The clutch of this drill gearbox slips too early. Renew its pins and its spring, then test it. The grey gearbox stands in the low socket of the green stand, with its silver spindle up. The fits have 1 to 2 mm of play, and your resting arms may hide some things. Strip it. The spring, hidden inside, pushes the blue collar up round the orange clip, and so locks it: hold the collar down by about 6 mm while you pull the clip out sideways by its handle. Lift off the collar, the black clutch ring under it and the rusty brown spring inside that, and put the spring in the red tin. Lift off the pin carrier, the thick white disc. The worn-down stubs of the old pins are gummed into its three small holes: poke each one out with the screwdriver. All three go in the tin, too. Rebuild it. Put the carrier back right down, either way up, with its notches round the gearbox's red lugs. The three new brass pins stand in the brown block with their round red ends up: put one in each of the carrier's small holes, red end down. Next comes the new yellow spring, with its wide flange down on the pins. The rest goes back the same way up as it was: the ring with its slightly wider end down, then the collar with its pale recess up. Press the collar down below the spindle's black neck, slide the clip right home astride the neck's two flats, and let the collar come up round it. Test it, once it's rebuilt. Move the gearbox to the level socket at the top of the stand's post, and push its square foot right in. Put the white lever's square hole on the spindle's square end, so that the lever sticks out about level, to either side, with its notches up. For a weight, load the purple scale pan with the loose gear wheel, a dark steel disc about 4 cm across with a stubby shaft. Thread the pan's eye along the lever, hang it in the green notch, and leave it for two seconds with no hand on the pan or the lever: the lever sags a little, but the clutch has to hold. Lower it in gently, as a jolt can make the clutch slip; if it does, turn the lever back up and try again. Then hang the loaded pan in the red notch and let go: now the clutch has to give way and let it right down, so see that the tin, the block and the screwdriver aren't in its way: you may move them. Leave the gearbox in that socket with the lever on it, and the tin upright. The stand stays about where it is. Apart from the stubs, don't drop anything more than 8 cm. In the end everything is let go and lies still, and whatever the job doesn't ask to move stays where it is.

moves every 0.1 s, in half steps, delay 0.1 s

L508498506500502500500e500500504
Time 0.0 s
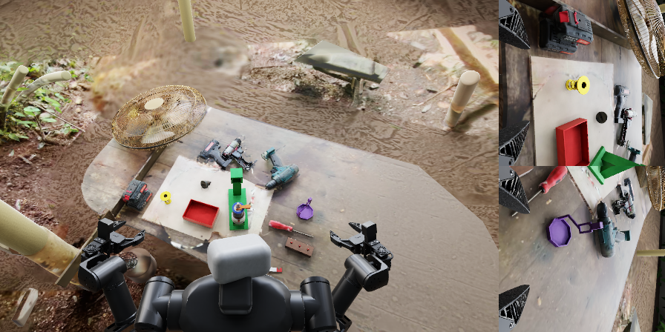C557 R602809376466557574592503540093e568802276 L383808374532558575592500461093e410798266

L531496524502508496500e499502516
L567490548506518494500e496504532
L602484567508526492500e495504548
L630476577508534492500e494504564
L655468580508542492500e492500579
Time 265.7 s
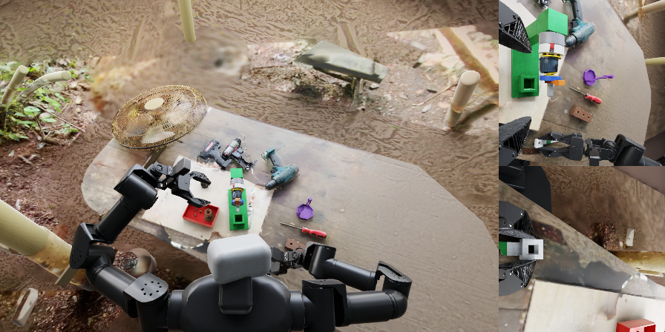C557 R508840337427568503504500600028e621756294 L468767390576564506507500400084e378748321

R500502498500500500473
hold
hold
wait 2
R500486498
R500470498
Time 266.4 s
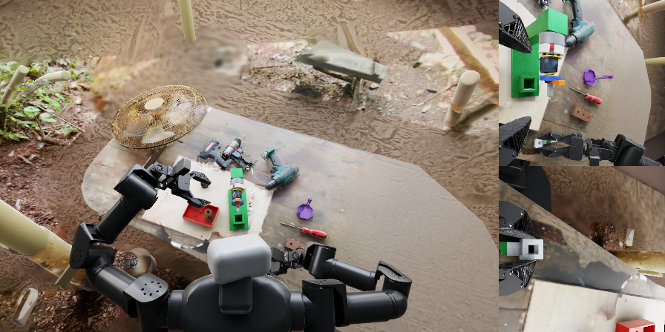C557 R508840336427569503504500600028e621756294 L468767390576564506507500400084e378748321

R498458502
R498458504
R495468514510500499490
R493476524520498499490
R492476531530498500490
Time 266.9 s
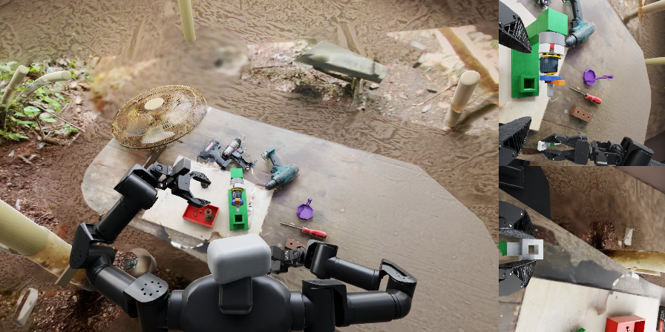C557 R508833337428569506504496600028e623752293 L468767390576564506507500400084e378748321

R490472535536498500490
R488472531536498500490
R488472531536498502490
R490474531536496500490
R490476531536498500490
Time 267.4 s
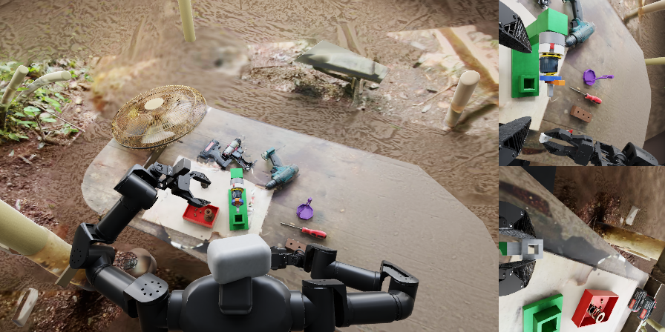C557 R506826347428564527503463593028e623751292 L468767390576564506507500400084e378748321

R486472533538498500490
R488474529536498500490
R486472531536498502490
R486474531536498500490
R490476533536498500490
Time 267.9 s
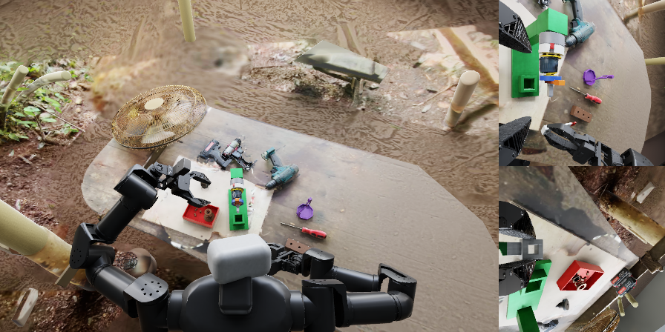C557 R504819357427551546501434575028e623752291 L468767390576564506507500400084e378748321

R490476533536498500490
R490478535536498500490
R490478535536498500490
R492478534536498500490
R490476535536498500490
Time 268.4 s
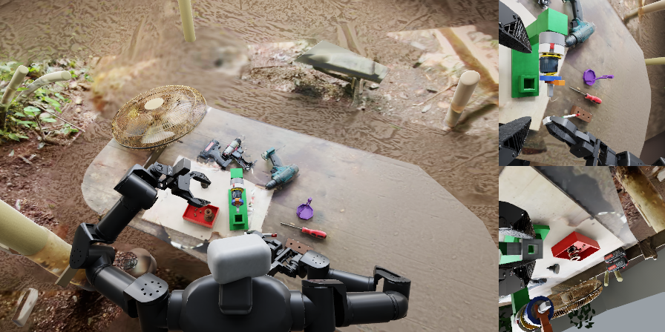C557 R501812366426532560500412548028e621757292 L468767390576564506507500400084e378748321

R490476535536498500490
R490476537536500500490
R490476537536500498490
R490476537538498498490
R490474539538498500490
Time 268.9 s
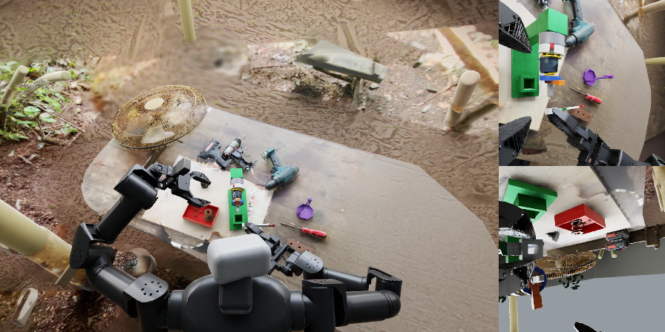C557 R499806375426512566499401516028e617764294 L468767390576564506507500400084e378748321

R492476538536500500490
R493486524522500501490
R499498510506500500490
hold
hold
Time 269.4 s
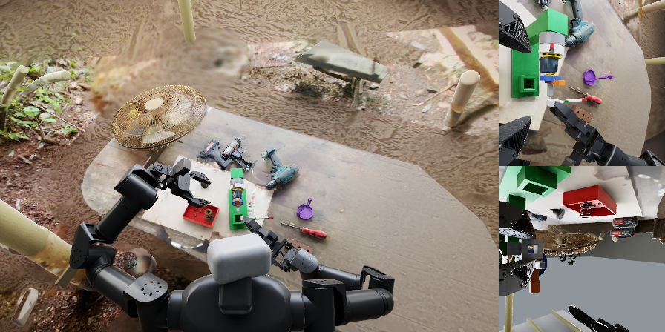C557 R497802380425498567499400496028e614768296 L468767390576564506507500400084e378748321

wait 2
R484484503e496506504
R460460504500502498490e487516511
R452446505e483518515
R472462502e490510509
R494488502
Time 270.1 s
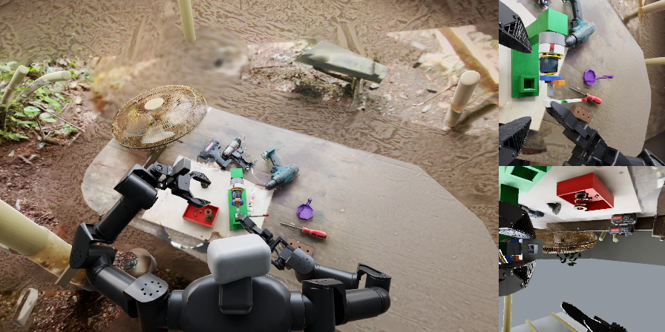C557 R491796381426500567497400497028e612770298 L468767390576564506507500400084e378748321

hold
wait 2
R498500504
R498500508
R501500510
R501498512
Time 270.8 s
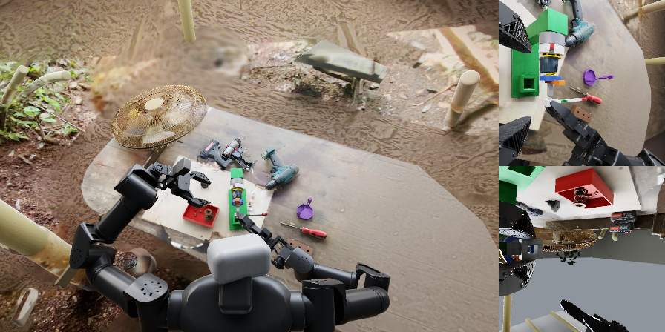C557 R491796382426499567498400496028e612771298 L468767390576564506507500400084e378748321

R501498512
R501498512
R501500512
R501500510
R501500512
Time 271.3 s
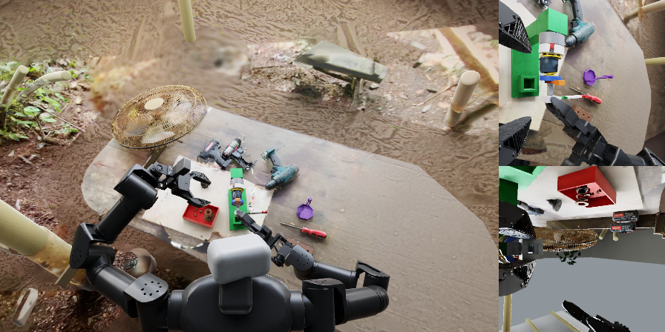C557 R491796384426499567498400496028e611771300 L468767390576564506507500400084e378748321

R501498512
R499498512
R499500510
R501500510
R501498512
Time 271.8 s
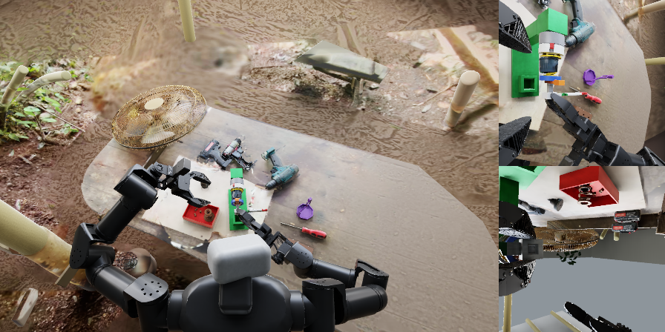C557 R490796386426499567498400496028e611771301 L468767390576564506507500400084e378748321

R501498512
R501498512
R501500512
R501500512
R501500512
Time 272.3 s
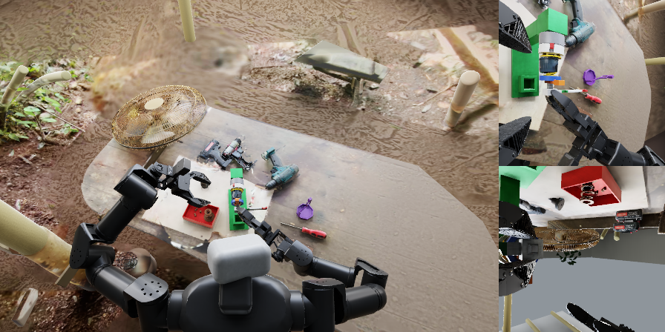C557 R490795388426499567498400496028e610772302 L468767390576564506507500400084e378748321

R501498512
R501498512
R501498510
R501500510
R501500514
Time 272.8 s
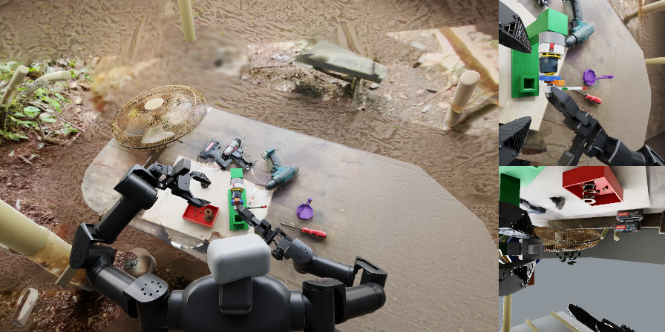C557 R490795390425499567498400496028e610772303 L468767390576564506507500400084e378748321

R500500500
R500500500500500500490
hold
hold
hold
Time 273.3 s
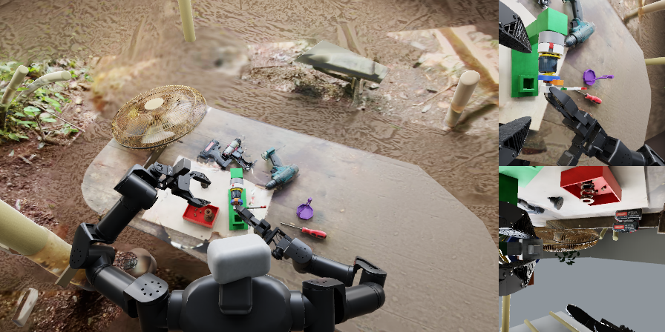C557 R489795390425499566498400497028e609772303 L468767390576564506507500400084e378748321

hold
R502500502500500500521
R502500502500500500521
R500500502500500500519
R500500500500500500508
hold
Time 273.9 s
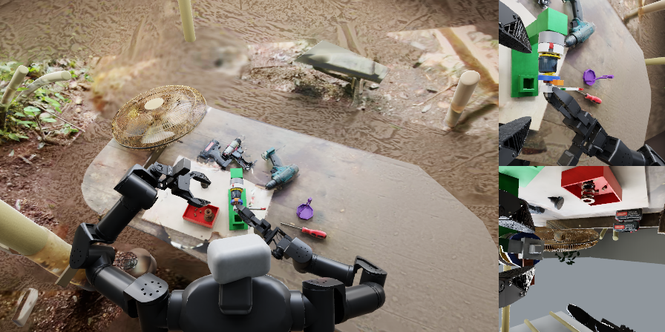C557 R489795390425499566498400497047e610772303 L468767390576564506507500400084e378748321

hold
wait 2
R506500496500500500509
R510500491500500500509
R511500489500500500507
R509500489
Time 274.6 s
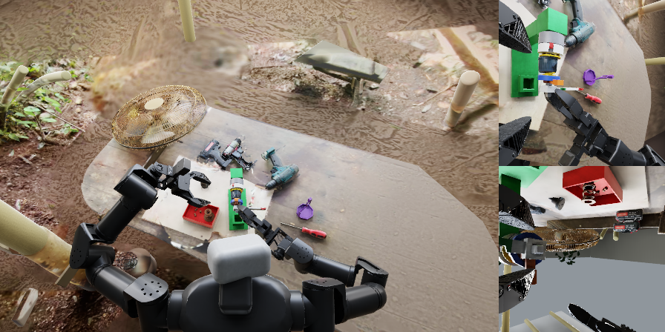C557 R491795389425499566498400496055e610771302 L468767390576564506507500400084e378748321

R509500489
R507500490
R508500492
R506500494
R506500494
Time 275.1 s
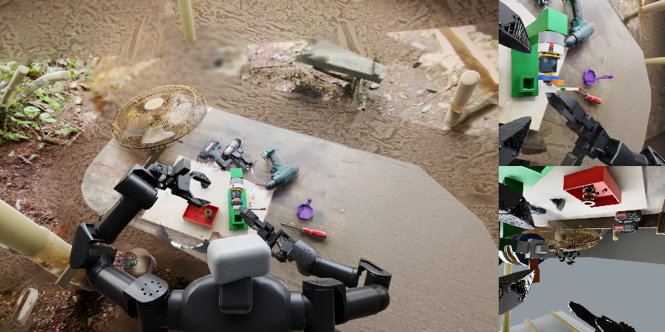C557 R493795387425499566498400496056e612769301 L468767390576564506507500400084e378748321

R506500494
R506500492
R506500492
R508500492
R508500494
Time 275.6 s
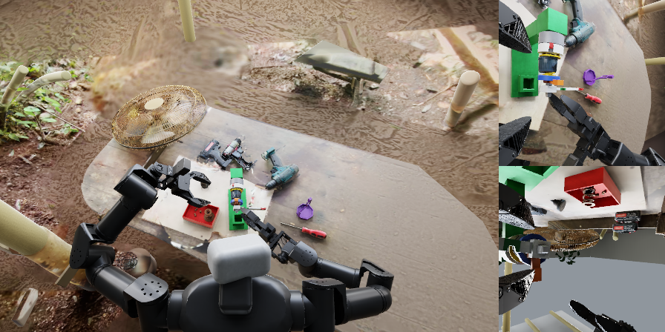C557 R495795386425499566498400496056e613768299 L468767390576564506507500400084e378748321

R506500494
R506500492
R504500494
hold
hold
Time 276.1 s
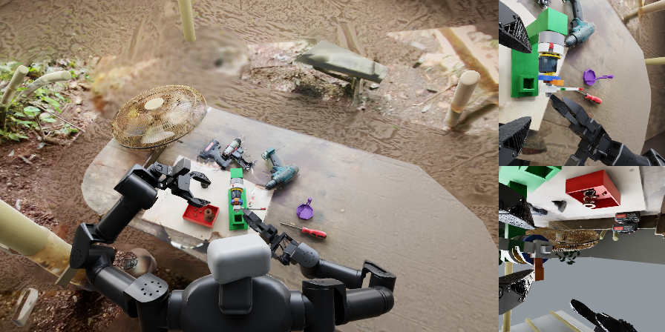C557 R496796385425499566498400496056e615767298 L468767390576564506507500400084e378748321

hold
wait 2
L500500500500500500478
L500500500500500500478
L500500500500500500482
L500500500500500500493
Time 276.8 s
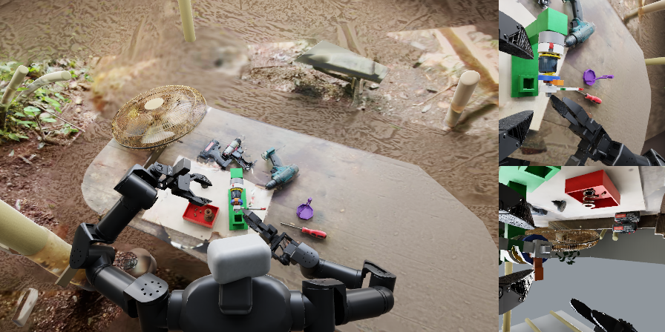C557 R496795384425499566498400496056e615767298 L468767390576564506507500400066e378749321

hold
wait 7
L497508514502496500500e502506500
L489530557502484496500e510518505
L478562607502470494500e523536513
L462604638498458494500e535552516
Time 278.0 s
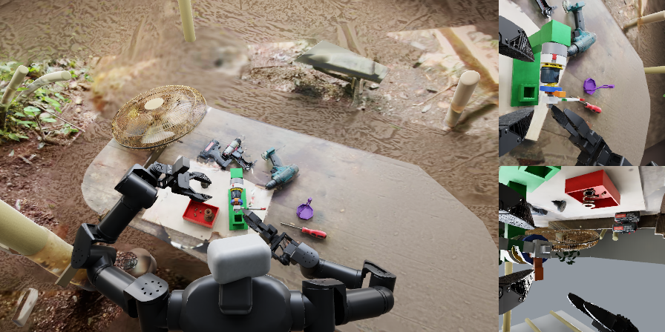C557 R496795384425499566498400496056e615767298 L466770399576563513516502401063e380751321

L446646645494452498500e543564514
L429682630492450502500e547568509
L423702600490452507500e546568501
L425700564487458511500e544562498
L440666531489468511500e538548498
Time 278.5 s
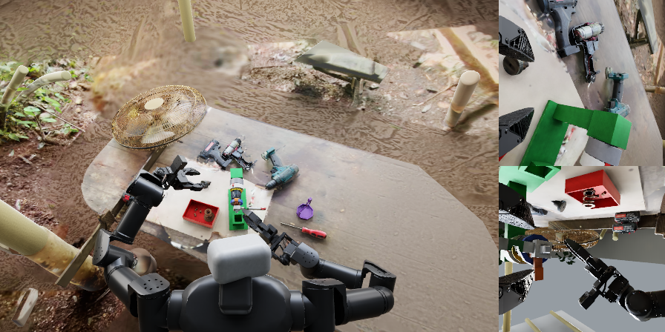C557 R496795384425499566498400496056e615767298 L448809432562566542555501417063e389765324

L464606510492482506500e524530497
L488548501496494502500e510512499
L500510502
hold
hold
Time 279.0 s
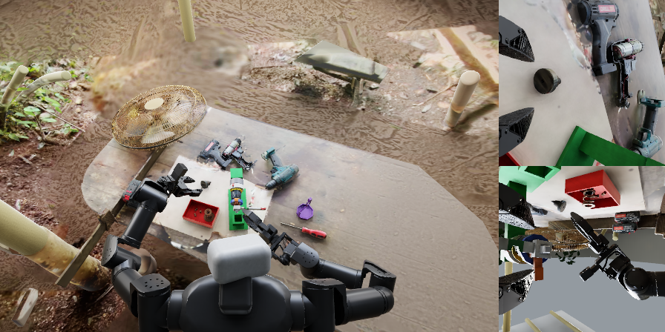C557 R496795384425499566498400496056e615767298 L442828434554571546564500423063e394771323

hold
L506506506500498500500
L509512512500496500500
L511514511498496500500
L507512512500496500500
L507510512500496500500
L506510508500496500500
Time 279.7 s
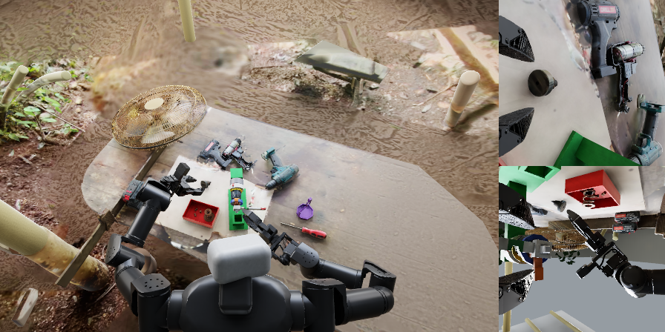C557 R496795384425499566498400496056e615767298 L444830437553570547566500425063e396772325

L504510508
L504508508500496500500
L504508506
L506506504
L502508504
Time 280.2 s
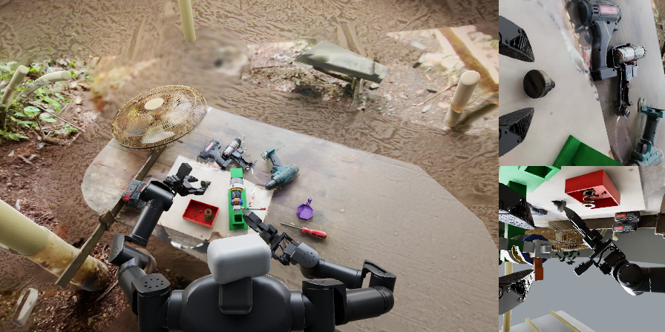C557 R496795384425499566498400496056e615767298 L445832439552570549568500427063e399773326

L502508506
L504506506
L506506506
L506506506
L504508504
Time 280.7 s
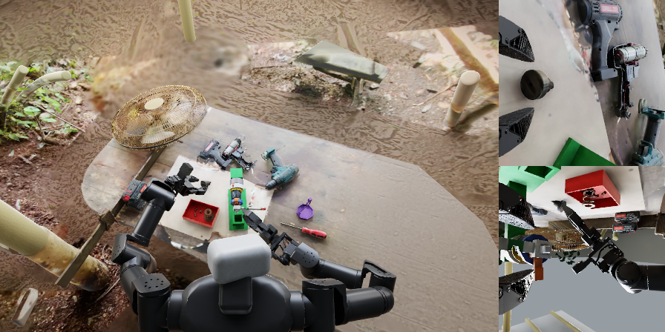C557 R496795384425499566498400496056e615767298 L446834440552570549569500427063e400774327

L504508504
L504508504
L504506504
L500504504500500500460
L500500502500500500460
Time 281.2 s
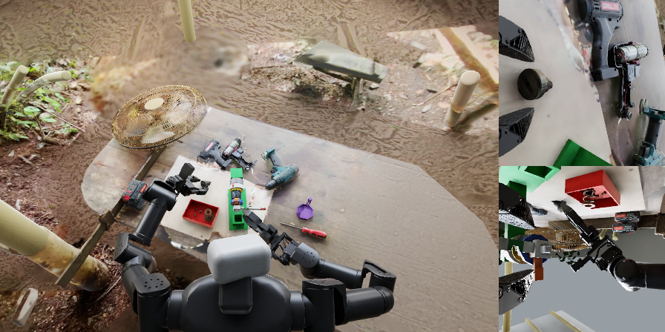C557 R496795384425499566498400496056e615767298 L447835441552570549569500427059e402774328

L500500500500500502460
L500500500500500502460
L500500500500500500460
L500500500500500500460
hold
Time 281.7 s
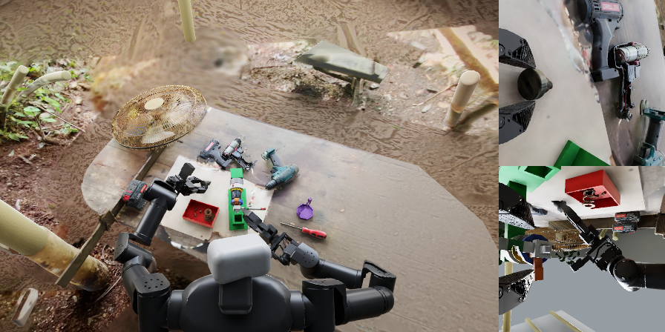C557 R496795384425499566498400496056e615767298 L447835441551570549569500427044e402774328

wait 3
L502486500
L502470500
L500456502
L498450506
L498440504
L500430504
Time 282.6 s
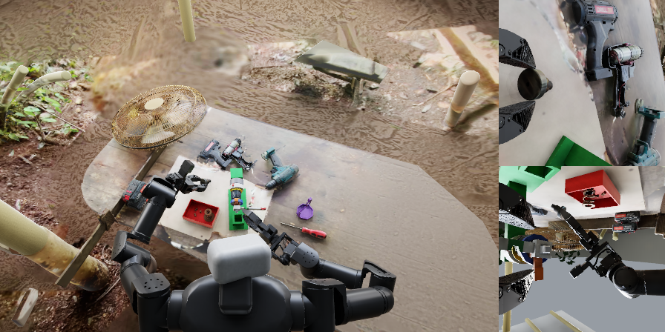C557 R496795384425499566498400496056e615767298 L447829440551571548569500427044e400772328

L500402506
L500382506
L498370508
L498372506
L500374504
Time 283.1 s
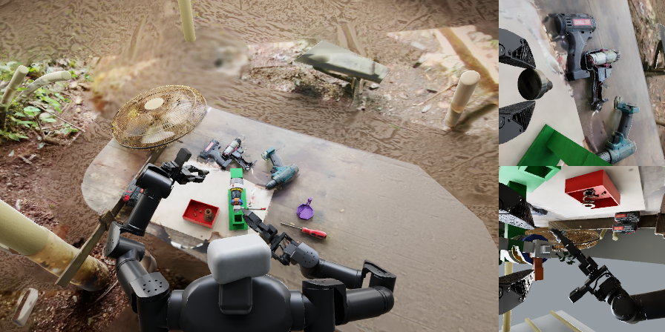C557 R496795384425499566498400496056e615767298 L447806440551571548569499427044e397763332

L500374506
L500374506
L500376504
L500422504
L500468504
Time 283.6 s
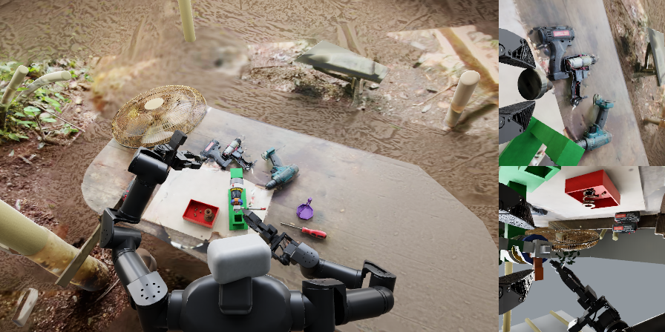C557 R496795384425499566498400496056e615767298 L447777441551571549569500427044e396751338

hold
hold
hold
L541506484498512492490e504508502
L641514440490540470490e520532501
L744508376485570443490e540564500
